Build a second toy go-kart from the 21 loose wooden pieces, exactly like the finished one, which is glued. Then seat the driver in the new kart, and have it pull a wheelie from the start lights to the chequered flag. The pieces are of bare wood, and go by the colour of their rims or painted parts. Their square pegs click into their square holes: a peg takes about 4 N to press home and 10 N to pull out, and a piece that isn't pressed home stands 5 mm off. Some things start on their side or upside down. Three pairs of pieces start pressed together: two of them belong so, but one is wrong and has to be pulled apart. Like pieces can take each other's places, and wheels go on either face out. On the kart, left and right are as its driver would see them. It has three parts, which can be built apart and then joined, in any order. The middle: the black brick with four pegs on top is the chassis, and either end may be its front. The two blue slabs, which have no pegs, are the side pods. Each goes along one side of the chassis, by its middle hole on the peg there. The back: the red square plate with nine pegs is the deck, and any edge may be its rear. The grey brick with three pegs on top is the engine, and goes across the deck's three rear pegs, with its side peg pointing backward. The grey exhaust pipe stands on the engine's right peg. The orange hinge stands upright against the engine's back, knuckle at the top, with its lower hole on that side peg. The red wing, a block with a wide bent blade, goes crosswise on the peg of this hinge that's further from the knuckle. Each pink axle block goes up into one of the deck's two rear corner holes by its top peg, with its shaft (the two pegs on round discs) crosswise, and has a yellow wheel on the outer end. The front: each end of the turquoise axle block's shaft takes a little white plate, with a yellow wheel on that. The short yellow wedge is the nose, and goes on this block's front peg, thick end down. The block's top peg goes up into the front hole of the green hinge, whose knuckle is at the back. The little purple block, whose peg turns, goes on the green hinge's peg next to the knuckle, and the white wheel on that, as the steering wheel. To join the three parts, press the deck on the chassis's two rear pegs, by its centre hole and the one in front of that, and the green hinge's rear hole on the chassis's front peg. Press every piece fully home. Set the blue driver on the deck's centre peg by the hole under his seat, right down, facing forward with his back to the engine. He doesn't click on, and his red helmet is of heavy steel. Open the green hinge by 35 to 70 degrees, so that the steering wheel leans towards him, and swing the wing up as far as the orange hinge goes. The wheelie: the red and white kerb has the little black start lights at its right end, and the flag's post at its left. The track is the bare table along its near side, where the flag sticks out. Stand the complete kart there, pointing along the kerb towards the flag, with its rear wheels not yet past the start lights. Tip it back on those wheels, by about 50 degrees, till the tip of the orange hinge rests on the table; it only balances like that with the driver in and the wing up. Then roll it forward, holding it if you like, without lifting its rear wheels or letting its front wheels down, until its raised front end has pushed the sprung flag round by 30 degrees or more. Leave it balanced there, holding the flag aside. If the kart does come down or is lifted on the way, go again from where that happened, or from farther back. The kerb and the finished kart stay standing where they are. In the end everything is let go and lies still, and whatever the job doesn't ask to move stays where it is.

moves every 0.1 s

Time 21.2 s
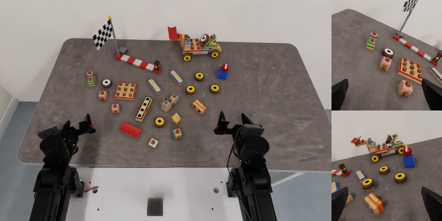C558 R561668353490515598596526505088 L415676350499525597592462511088

R498492502497499499500 L503500500498501500500
R495483503494497497500 L506500500496503501500
R493475510491495495495 L507499501495503501500
R491474515488494494495 L509498501494504502500
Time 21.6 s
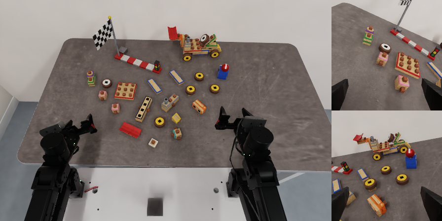C558 R560661354488521597597523507086 L417676350503529596592462509088

R492481513490495495500 L507499501495503502500
R491485517491495495484 L506499502495503502493
R490487524489494494484 L508500502493504503493
R489484528489493494492 L510498502493504503500
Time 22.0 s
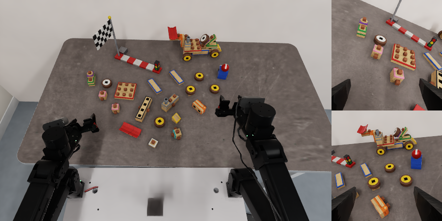C558 R557653361484534593598518511069 L421675351508537593593464506082

R488488530490493494484 L511499503493504504488
R487493532490493494484 L511500504493504504489
R487496532490494494492 L510500504494505504494
R486499533490494495500 L511500504494505504488
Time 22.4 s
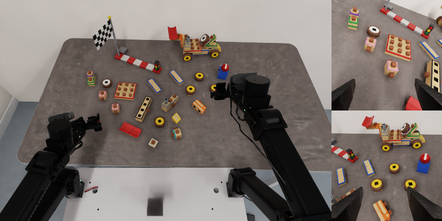C558 R551647374479548585598511518053 L426675352514547587595468502068

R486504535490494495500 L513501504493505504488
R487506534491494495500 L512501505493505505494
R486509533492494495500 L512502505493504505492
R484512533492494495500 L513503505494505505492
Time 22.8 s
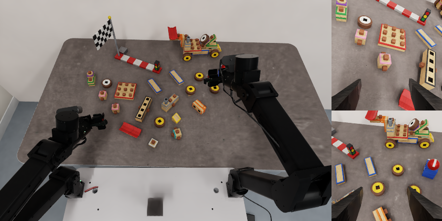C558 R546648387476558578597507524053 L432676354518556581596473498055

R485514532492495496500 L513503505494505505500
R485517531492495496500 L513503506494505505500
R485519531492495496500 L514504506494505506500
R485521530492494496500 L514505505494505506500
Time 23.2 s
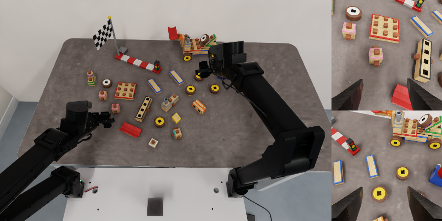C558 R540653399475566571595504531053 L438677356521564574597477492052

R484524528492494496500 L515505505495505506500
R483526527493494496500 L516506505495505506500
R484527525493495496500 L515507505495505506500
R484529524493495496500 L515508505495505506500
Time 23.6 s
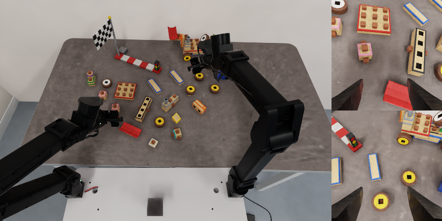C558 R534660408474571565593501536053 L445679357522570568597482487052

R485532524493495496500 L517509504495505507500
R485533522493495496500 L517509504495505507500
R485534520493495496500 L517510504495505507500
R485536519493495497500 L517511503495505507500
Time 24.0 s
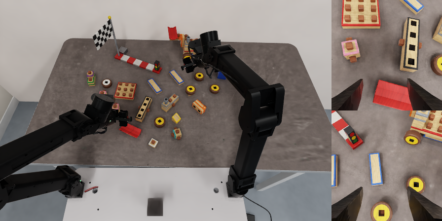C558 R528671417473577557590499543053 L453684359522578559597488480052

R485537518493496497500 L517512503496506507500
R485539516493496497500 L517513502496506507500
R485540515493495496500 L518515502496506507500
R486540513493495496500 L518515502496505507500
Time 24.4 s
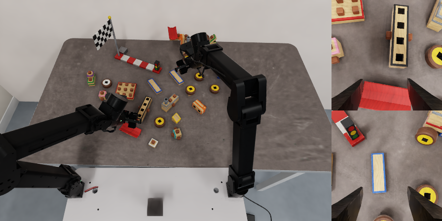C558 R522682423473582551588499548053 L461689359520583552596494472052

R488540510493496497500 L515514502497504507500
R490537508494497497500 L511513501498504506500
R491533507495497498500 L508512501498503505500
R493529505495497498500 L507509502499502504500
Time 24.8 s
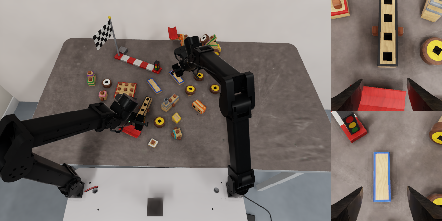C558 R518692427474585546585498552053 L466694359518586548595498468052

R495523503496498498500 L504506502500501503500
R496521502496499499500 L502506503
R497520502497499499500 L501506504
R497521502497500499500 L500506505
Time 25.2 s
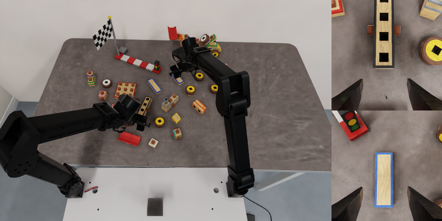C558 R517695428474586544584498554053 L468695360518586547594499467052

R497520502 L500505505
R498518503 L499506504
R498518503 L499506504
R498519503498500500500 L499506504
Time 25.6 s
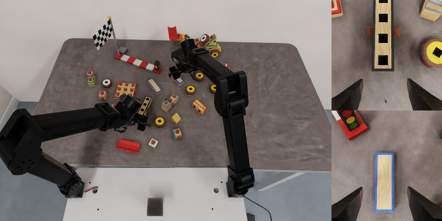C558 R516698428474586543584498554053 L468697360518586547594499467052

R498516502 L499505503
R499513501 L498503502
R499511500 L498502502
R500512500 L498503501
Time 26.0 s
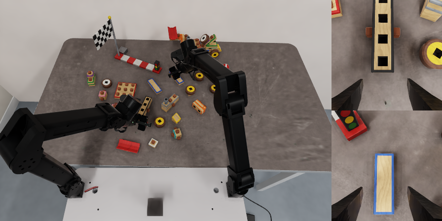C558 R516699429474586543584498554053 L468697361518586547594499467052

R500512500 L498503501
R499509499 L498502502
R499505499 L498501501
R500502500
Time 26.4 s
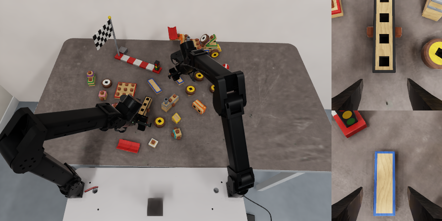C558 R515701429474587542584499554053 L468698361517586548594500467052

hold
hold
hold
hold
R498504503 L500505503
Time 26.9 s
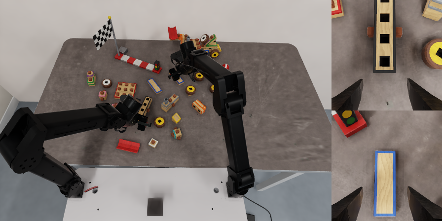C558 R515702429474587542584499554053 L468698361517586548594500467052

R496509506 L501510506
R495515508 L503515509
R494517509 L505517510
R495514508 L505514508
